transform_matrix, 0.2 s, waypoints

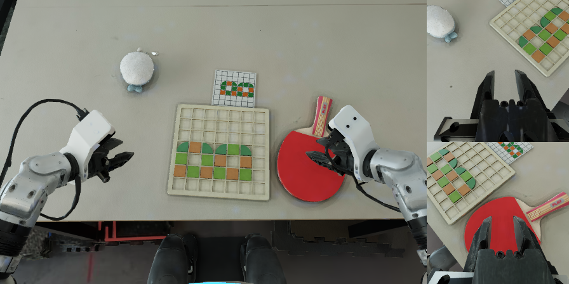R 312 -212 82, 51 52 -69, 69 -72 -3, 33. L 318 180 86, 51 -54 -68, -72 -70 1, 32. Camera 89 3 678, 38 -1 -93, -2 -100 0
right matrix: 0.510 0.694 0.508 0.312 0.462 -0.719 0.519 -0.212 0.725 -0.030 -0.688 0.082; gripper: 0.033
left matrix: 0.478 -0.718 0.506 0.318 -0.478 -0.696 -0.536 0.180 0.737 0.014 -0.676 0.086; gripper: 0.032

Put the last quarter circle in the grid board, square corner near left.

right matrix: 0.494 0.696 0.522 0.313 0.464 -0.718 0.519 -0.222 0.736 -0.014 -0.677 0.087
left matrix: 0.478 -0.718 0.506 0.317 -0.475 -0.696 -0.538 0.179 0.738 0.017 -0.674 0.086; gripper: 0.033
